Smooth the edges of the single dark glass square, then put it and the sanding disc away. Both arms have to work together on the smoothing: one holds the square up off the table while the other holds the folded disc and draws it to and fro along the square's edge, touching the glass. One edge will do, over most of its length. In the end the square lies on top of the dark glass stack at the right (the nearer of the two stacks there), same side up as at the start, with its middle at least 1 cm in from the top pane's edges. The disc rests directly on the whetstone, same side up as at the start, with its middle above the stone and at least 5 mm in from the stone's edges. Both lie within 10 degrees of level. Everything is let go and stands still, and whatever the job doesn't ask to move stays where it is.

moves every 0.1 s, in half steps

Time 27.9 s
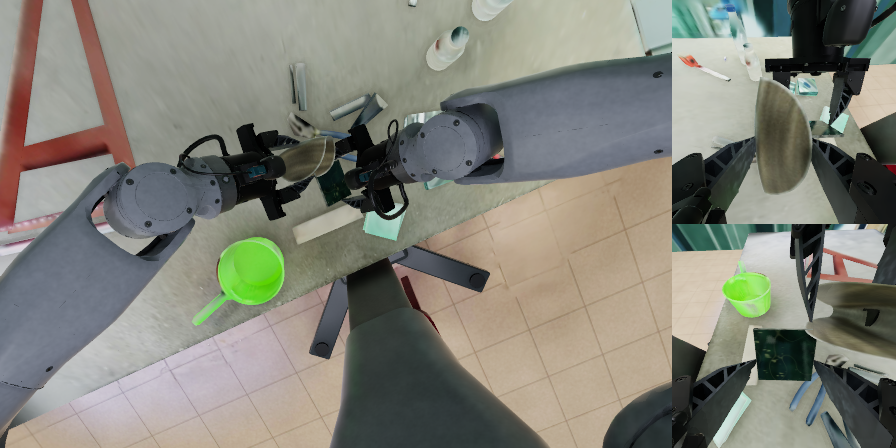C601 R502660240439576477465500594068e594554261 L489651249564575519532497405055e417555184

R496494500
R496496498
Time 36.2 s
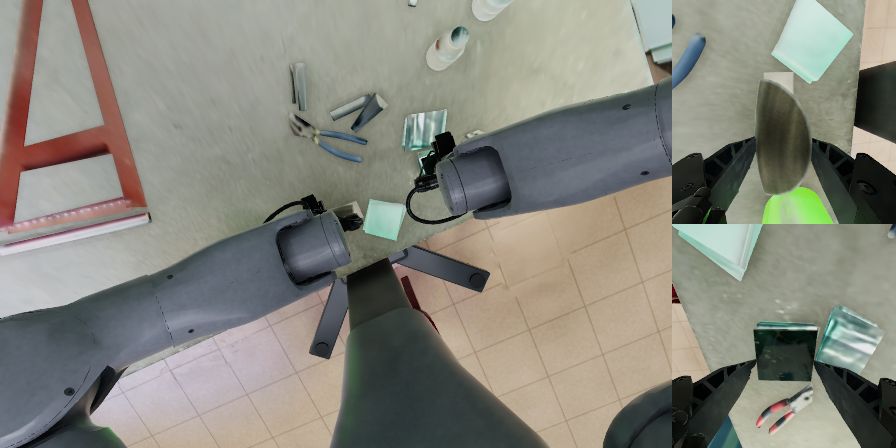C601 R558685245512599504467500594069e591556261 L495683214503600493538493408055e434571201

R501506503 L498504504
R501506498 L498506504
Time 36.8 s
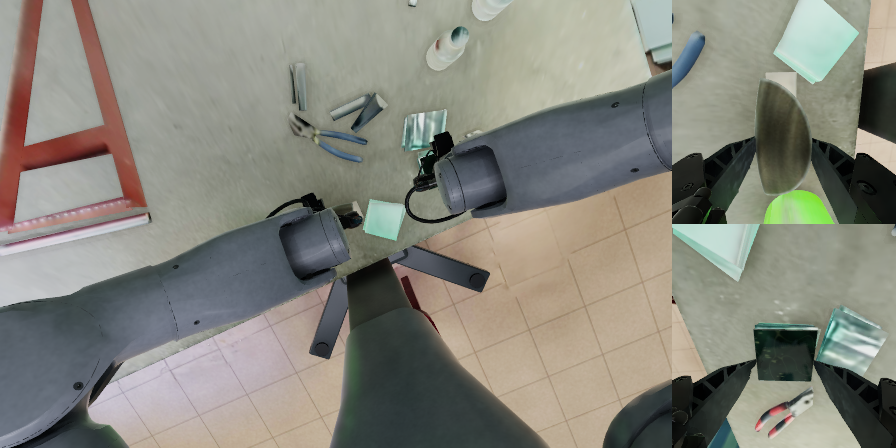C601 R558686245512599504467500594069e588556262 L495685215503600493538492408055e437568205

R500500500 L500500500
hold
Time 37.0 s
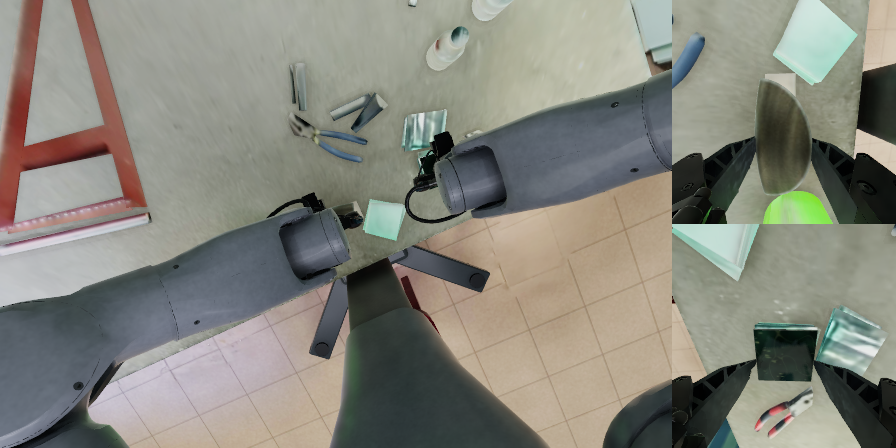C601 R558686245512599504467500594069e588556262 L495685215504600493538492408055e437568205

hold
R500500500500500500515 L496500500501500503529
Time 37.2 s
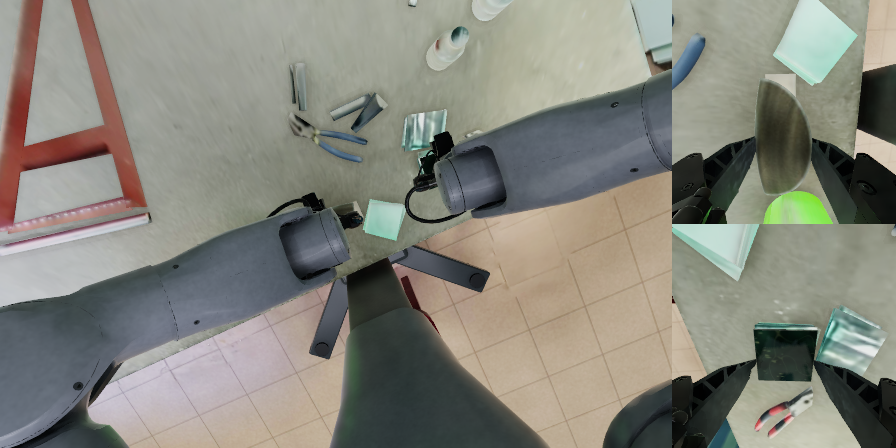C601 R558686245512599504467500594069e588556262 L495684215504600493538492408055e437568205

R500500500500500500515 L496500500501500503529
R500500500500500500512 L499500497500500500521
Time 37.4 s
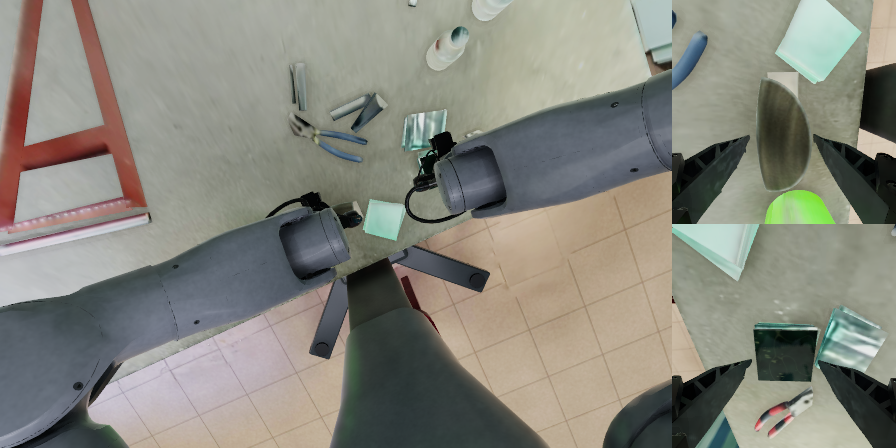C601 R558686245512599504467500594080e588556262 L495685215503600494539493408079e437568205

hold
hold
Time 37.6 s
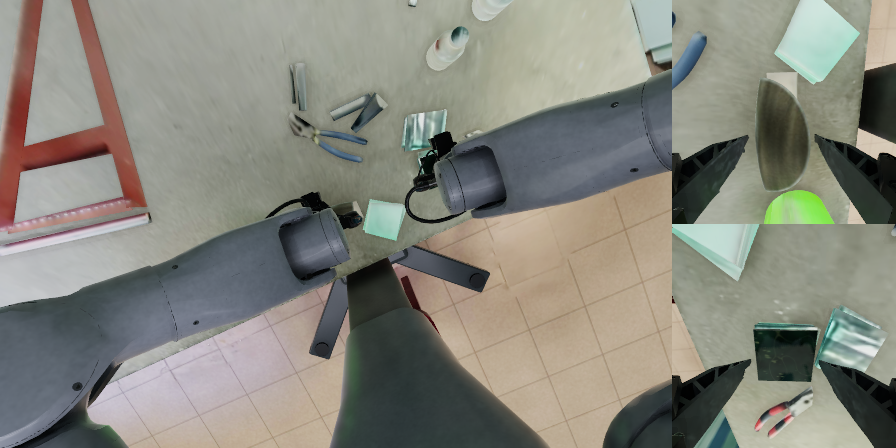C601 R558686245512599504467500594082e588556262 L495684215504600494538493408082e437567205

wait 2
R500482500 L500482500
R500464500 L500464500
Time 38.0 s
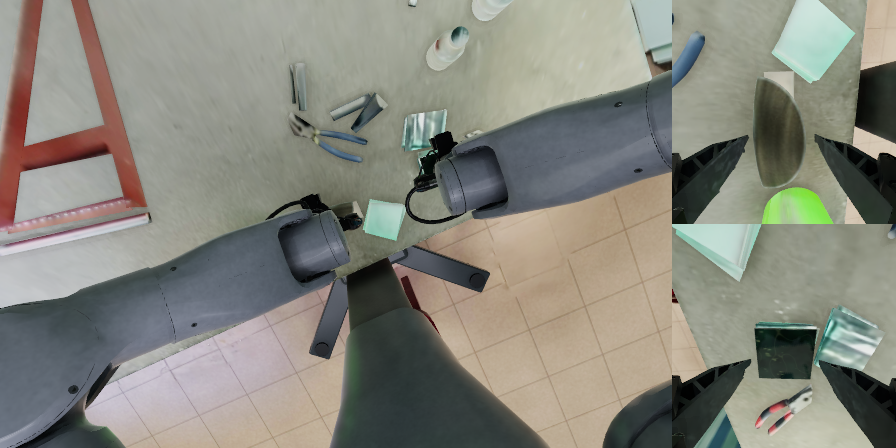C601 R558685245512599504467500594082e589555262 L495684214503600493538492408082e436567205

R500432500 L502432505505500491500e479432500
R499410502 L502410505508498481500e463408485
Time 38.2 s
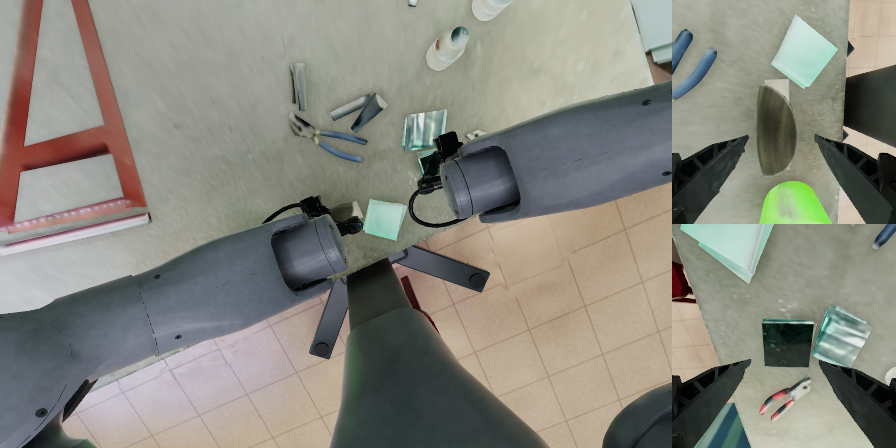C601 R559677244513599504467501594082e592550261 L496675214509599495538492408082e433560204

R495416504 L494416508510500481500
R494432506e509434491 L494434506511498479500
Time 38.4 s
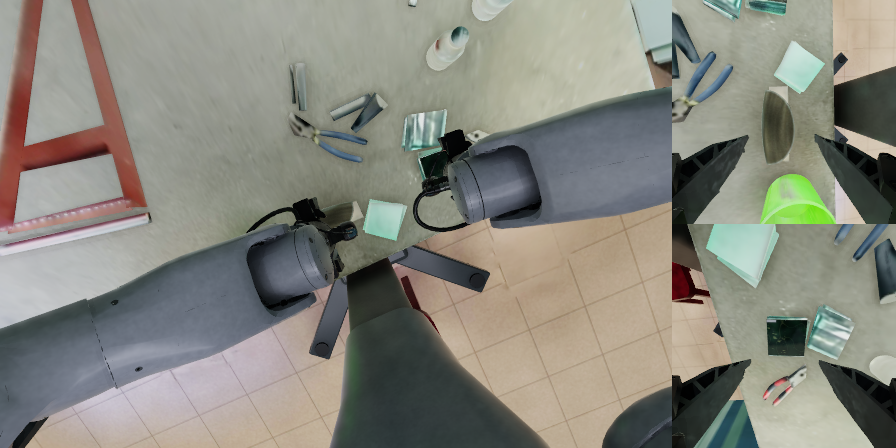C601 R558670244512599504467501594082e595545260 L496669215514599497538492408082e430554202

R498464504e495458497 L496466503507498488500
R496486507 L495488502
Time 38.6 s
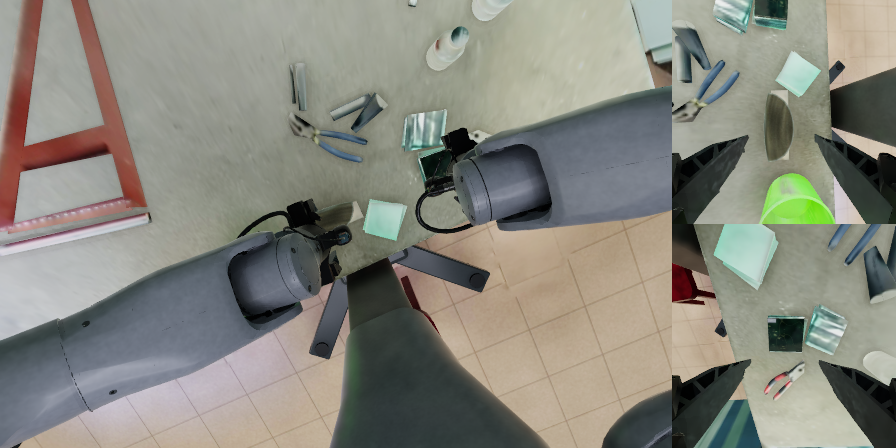C601 R558666245512599504467500594082e594540260 L495665215519598500538493408082e426550198

hold
hold
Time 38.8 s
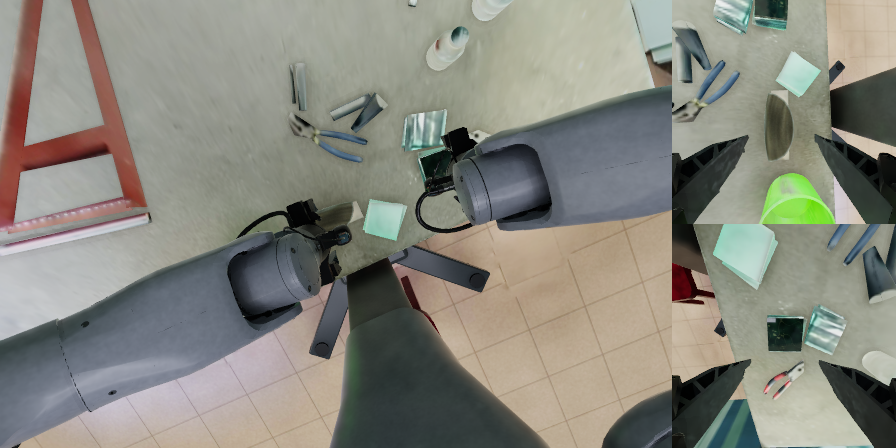C601 R558666245512599504467500594082e594539260 L495665215519598500538493408082e426550198

hold
hold
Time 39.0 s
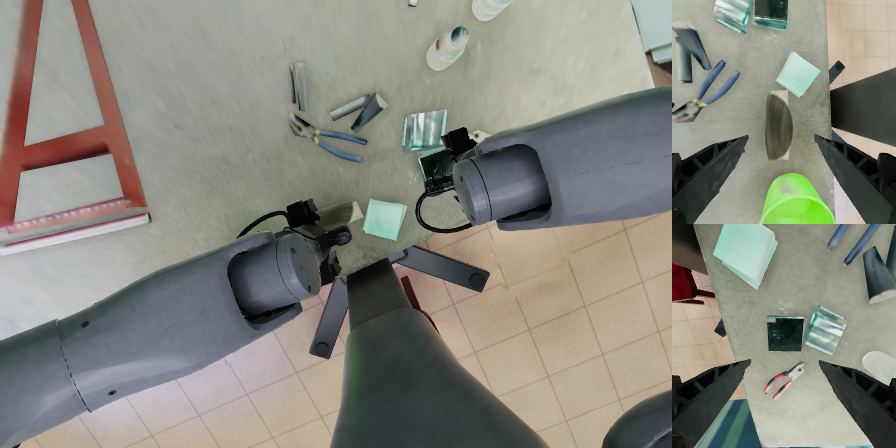C601 R558666245512599504467500594082e594539260 L495665215519598500538493408082e426550198

hold
hold
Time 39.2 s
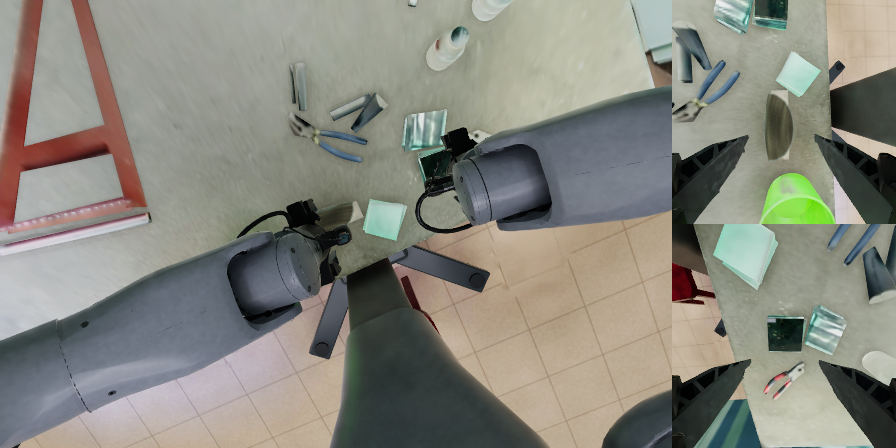C601 R558666245512599504467500594082e594539260 L495664215519598500538493408082e426550198

hold
hold
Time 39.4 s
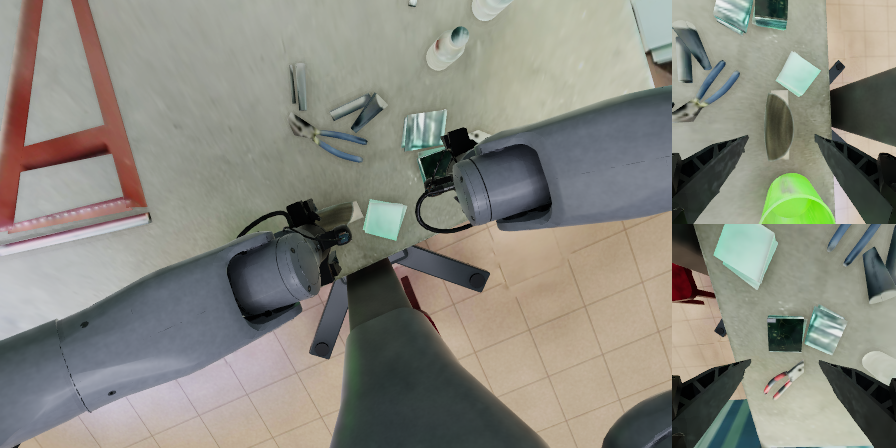C601 R558666245512599504467500594082e594539260 L495664215519598500538493408082e426550198

hold
hold
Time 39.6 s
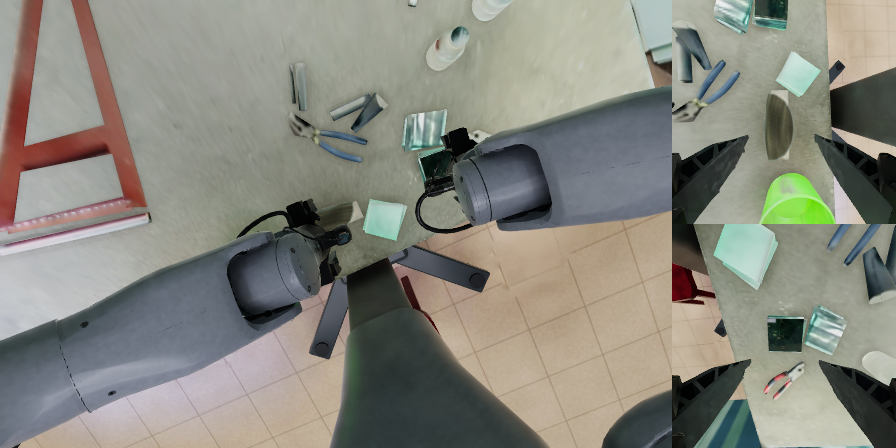C601 R558666245512599504467500594082e594539260 L495664215519598500538493408082e426550198

hold
hold
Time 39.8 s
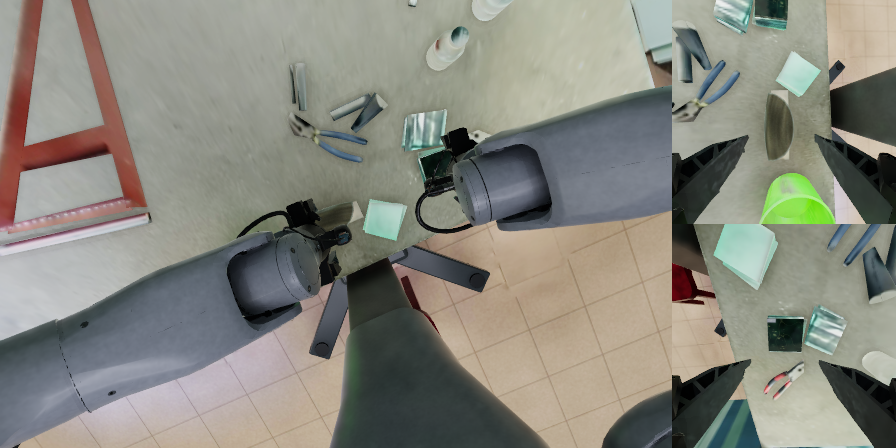C601 R558666245512599504467500594082e594539260 L495664215519598500538493408082e426550198

done
